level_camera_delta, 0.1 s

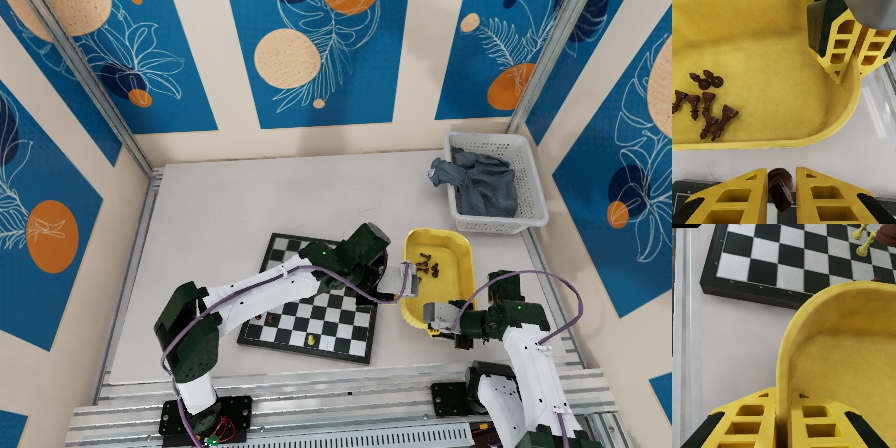R 197 851 290, -71 67 22, 10 -22 97, 5. L 111 788 346, 65 76 6, -13 18 -97, 11. Camera 954, -2 83 55, 100 2 0

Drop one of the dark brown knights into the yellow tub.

R500500500500500500495 L542485530504498483489
